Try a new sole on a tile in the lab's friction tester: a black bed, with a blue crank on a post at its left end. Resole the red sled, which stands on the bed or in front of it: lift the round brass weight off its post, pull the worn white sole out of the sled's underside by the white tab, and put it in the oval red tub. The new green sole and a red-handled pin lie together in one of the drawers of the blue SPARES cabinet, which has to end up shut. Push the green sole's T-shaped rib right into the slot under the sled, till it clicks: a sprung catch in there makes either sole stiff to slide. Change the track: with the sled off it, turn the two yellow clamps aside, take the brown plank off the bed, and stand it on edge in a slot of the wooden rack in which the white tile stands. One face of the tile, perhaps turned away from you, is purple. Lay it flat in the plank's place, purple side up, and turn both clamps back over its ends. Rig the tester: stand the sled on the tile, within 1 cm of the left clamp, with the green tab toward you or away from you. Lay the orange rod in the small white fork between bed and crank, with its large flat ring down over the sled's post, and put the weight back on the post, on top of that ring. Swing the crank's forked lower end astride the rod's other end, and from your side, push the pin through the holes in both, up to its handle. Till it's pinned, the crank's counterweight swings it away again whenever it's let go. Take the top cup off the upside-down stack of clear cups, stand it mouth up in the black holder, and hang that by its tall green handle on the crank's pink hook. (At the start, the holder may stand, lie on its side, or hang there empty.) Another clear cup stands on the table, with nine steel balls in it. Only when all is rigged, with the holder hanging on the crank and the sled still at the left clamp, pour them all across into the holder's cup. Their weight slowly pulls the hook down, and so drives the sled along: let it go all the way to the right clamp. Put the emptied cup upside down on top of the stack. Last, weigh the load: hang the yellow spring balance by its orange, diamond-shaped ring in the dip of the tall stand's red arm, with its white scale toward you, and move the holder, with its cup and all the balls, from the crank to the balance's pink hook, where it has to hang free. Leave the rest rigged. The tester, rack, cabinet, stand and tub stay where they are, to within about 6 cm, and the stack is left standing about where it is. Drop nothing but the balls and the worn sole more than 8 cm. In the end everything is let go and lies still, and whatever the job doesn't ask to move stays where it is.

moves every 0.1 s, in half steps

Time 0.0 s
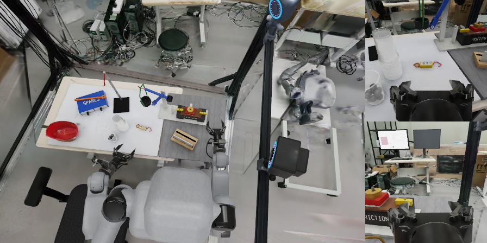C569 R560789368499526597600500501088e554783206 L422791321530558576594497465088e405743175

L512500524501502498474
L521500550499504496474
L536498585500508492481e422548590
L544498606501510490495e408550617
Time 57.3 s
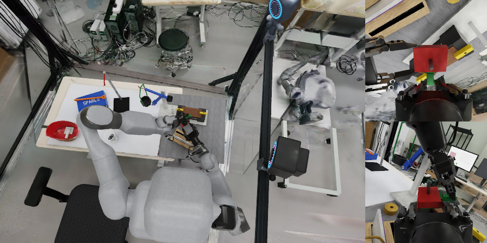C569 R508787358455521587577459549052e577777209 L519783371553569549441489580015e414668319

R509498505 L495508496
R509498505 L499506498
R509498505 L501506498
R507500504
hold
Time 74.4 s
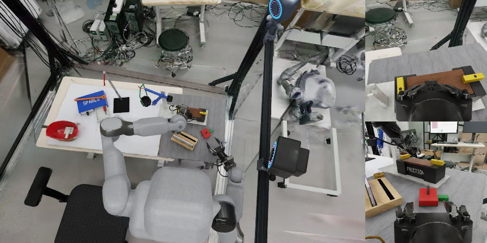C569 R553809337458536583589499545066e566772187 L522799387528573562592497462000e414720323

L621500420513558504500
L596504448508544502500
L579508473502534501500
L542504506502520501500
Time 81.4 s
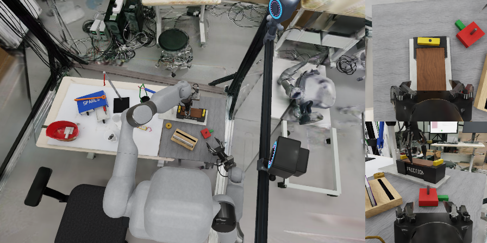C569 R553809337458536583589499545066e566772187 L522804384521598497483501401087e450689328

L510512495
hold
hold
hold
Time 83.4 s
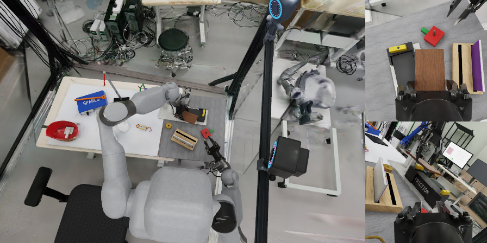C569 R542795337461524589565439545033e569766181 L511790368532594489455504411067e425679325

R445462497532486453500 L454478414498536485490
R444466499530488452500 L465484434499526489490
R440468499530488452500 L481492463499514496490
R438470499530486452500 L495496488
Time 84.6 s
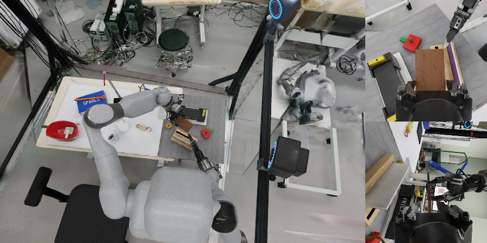C569 R514783337458512590482402505033e572767184 L505787357535592483442507419067e414676322

hold
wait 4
R487502525
R473506551502500501500
R468508562504498501500
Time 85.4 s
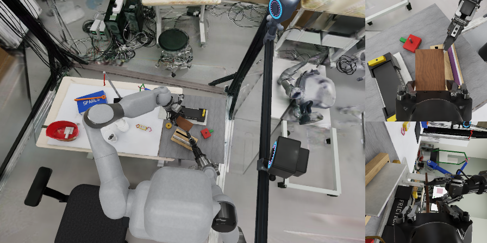C569 R510782344457510590482402503033e570771189 L505787357535592483442507419067e414676322

R471512558
R484512535
R495508511e506504514
R500508500e512498503
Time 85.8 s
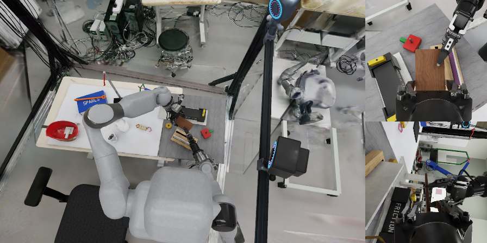C569 R507783350457509590482402502033e568776196 L505787357535592483442507419067e414676322

R501506498
R501506498
R502506499
R500506500
R500506500
R500506500
R502504501
hold
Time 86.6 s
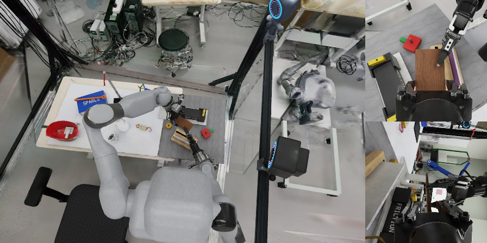C569 R507784350457510590482402502033e568776196 L505787357535592483442507419067e414676322

hold
R500502500501500498467
R500502500501500498467
R500502500500500500478
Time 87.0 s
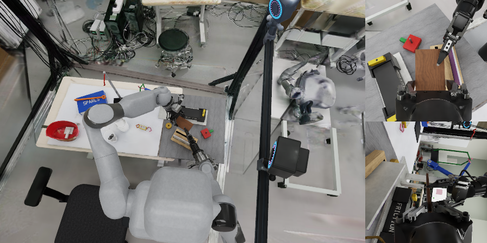C569 R507784350457510590482402502007e569776196 L505787357535592483442507419067e414676322

R500500500500500500495
R500500500500500500495
R500500500500500500495
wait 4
L500500500500500500521
L500500500500500500521
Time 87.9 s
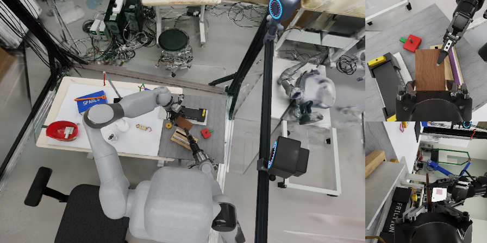C569 R507784350457510590482402502007e569776196 L505787357535592483442507419075e414676322

L500500500500500500519
L500500500500500500507
hold
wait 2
L493476504
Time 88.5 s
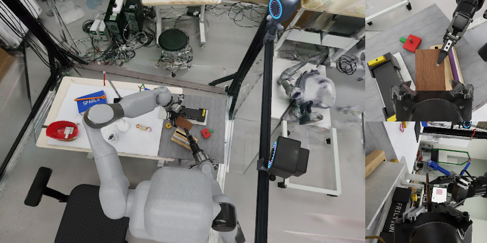C569 R507784350457510590482402502007e568775196 L504787357535592482442507419087e414676321

L483452508
R505508495489500509495 L479440515
R509518492476500518495 L479444515
R516514488465500529495e509496498 L489468509
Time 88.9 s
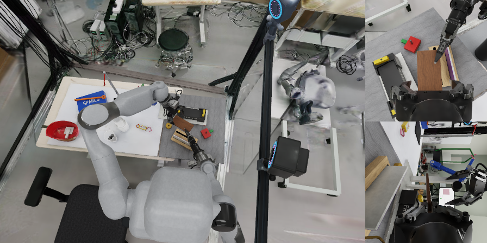C569 R508787348455517588492402515007e568775196 L501777358535592482442507419087e411671319

R516508486456500537495e512498503 L496488507
R521502485454500539495
R520494487454500539495
R522492488454500539495
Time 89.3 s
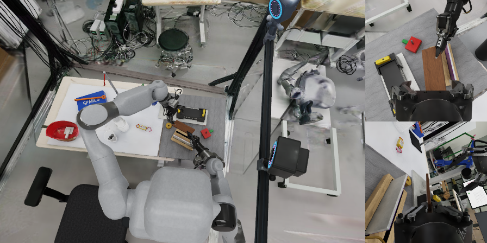C569 R511789344447534578519415549007e570776198 L501776359535592483442507419087e411671319

R522492488453500541495
R524496488451502540495e518510540
R526498491452502538495e521508543
R526508489452500538495
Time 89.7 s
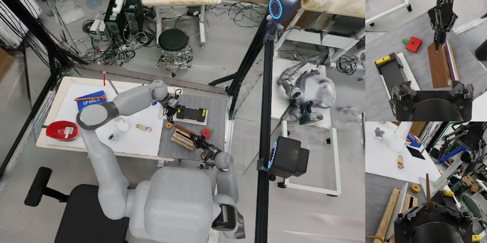C569 R515789340436542564540448575007e572778205 L501776359535592483442507419087e411671318

R526516489451500540495
R526528491452500538495
R526536491452500538495
R521534493463502529495
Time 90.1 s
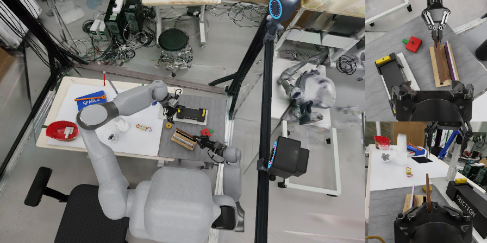C569 R518793337423542548548488587007e574779213 L501776359535592483442507419087e411671319

R518528497471502521495
R507512496484500512495e523492509
R506504502e521492500
hold
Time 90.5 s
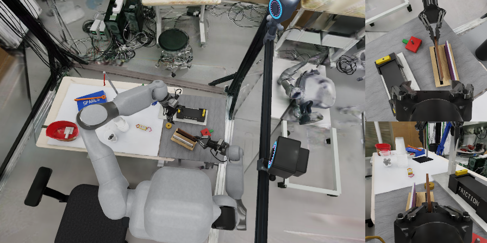C569 R520796337420541544549500587007e576779215 L501776359535592483442507419087e411671319

hold
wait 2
R498504501504498501495
R493508502505498504495
R495514503
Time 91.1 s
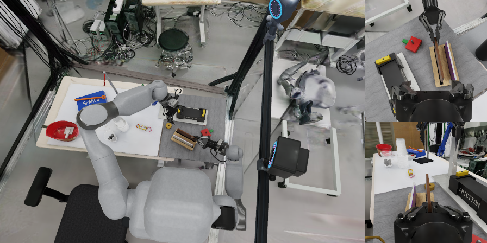C569 R519797337420539545548499588007e576779215 L501776359535592483442507419087e411671319

R498520499e517492499
R500522500498500499495e523490498
R501524498497498495495
R496520501496498493495
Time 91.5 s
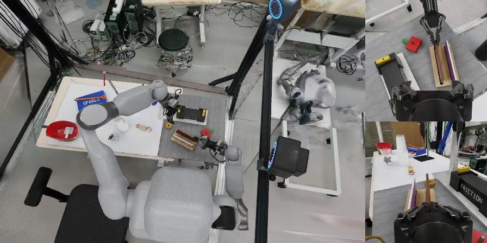C569 R519801337420541544548499588007e578778215 L501776359535592483442507419087e411671319

R497520503495500488495
R498510501496500493495
hold
hold
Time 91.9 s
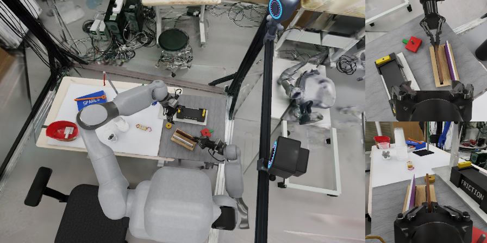C569 R519803338422545543548500588007e579778216 L501776359535592483442507419087e411671319

hold
hold
R500498500500500500516
R500500500500500500516
R500500500500500500513
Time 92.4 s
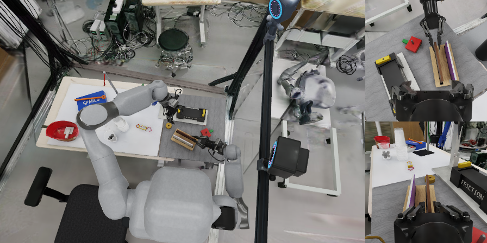C569 R519803338422545543548499588019e579778216 L501776359535592483442507419087e411671319

hold
hold
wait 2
R515480492
R530458484
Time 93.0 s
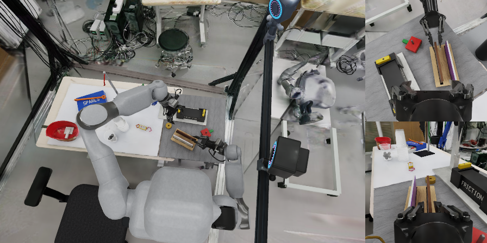C569 R520800337422545543548500588021e580777215 L501776359535592483442507419087e411671319

R524458467
R503470453501500496500
R482488445e512478445
R474496447499500496500e507480446
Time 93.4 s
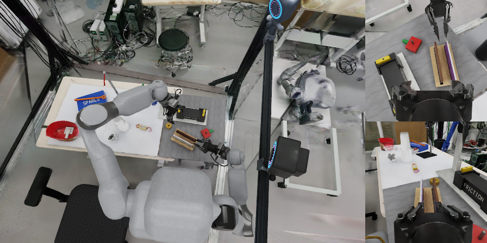C569 R521795328423547543548499588021e583774208 L501776359535592483442507419087e411671319

R481504465
R491500487
hold
hold
R487518509
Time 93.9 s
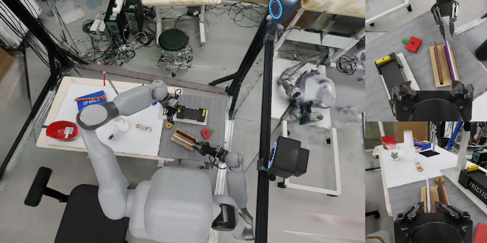C569 R518796325423547543548499588021e582773204 L501776359535592483442507419087e411671319

R472536517
R463544519501502502500
R468542518
R483526510
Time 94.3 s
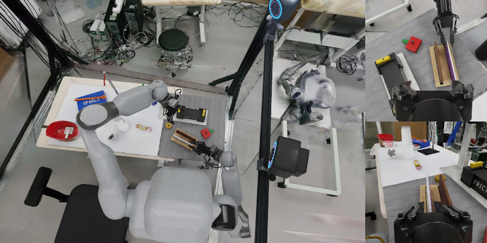C569 R512803328423547544549498587021e578775206 L501776359535592483442507419087e411671319

R495508505
hold
hold
hold
R500502500501500498479
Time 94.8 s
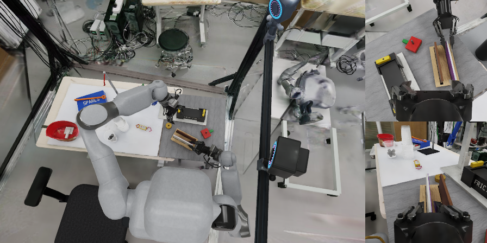C569 R512804329423547544549498587017e578776206 L501776359535592483442507419087e411671319

R500502500501500498479
R500500500500500500488
R500500500500500500495
R500500500500500500495
R500500500500500500494
R500480500
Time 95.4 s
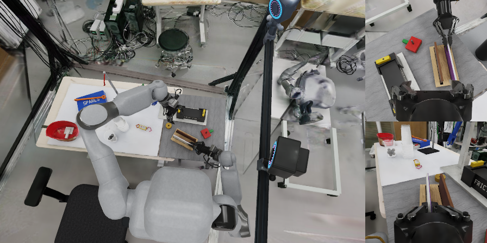C569 R512804329423547544549498587007e578776206 L501776359535592483442507419087e411671319

R500462500
R502444501510498493495
R502442501521498485494
R499438502537498473494
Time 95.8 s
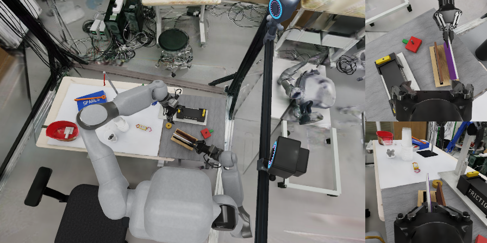C569 R513795329428549549548485586007e580774205 L501776359535592483442507419087e411671319

R498434499547498466494
R491436502552496463494
R488444505552496463494
R485462515552496463495
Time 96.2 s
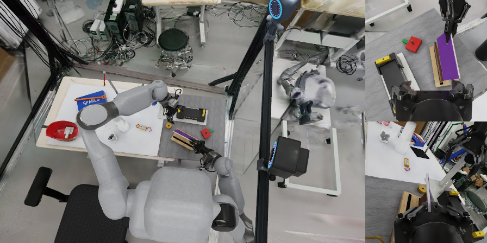C569 R513784332441546566537442573007e583770198 L501776359535592483442507419087e411671319

R483476522550496462494
R481492530550496462494
R481498536550496462495
R481510536548496464495
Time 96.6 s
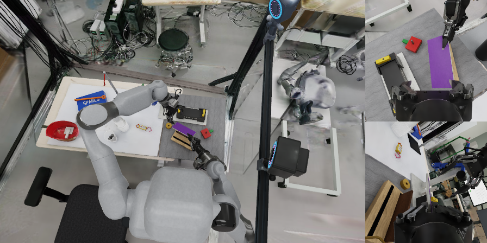C569 R511782340451533581514412545007e583769197 L501776359535592483442507419087e411671319

R483510539548496464494
R483512539548498464495
R485512539545498465495
R487512530535498473495
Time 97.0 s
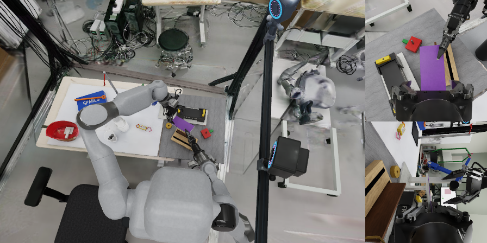C569 R508783348456516588489401512007e582771200 L501776359535592483442507419087e411671319

R493510525524500480495
R496506513513500491495
R498504506
hold
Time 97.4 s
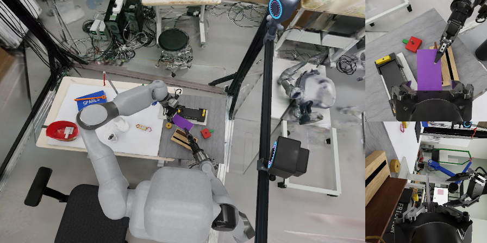C569 R508785350457511589483402504007e582772202 L501776359535592483442507419087e411671319

hold
hold
L512524495
L522550490
L526564482
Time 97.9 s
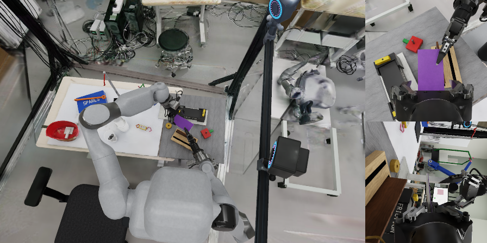C569 R508784350457511589483402503007e582772202 L503782359536592483442508419087e412673320

L526562482
L516538488
L506516493
hold
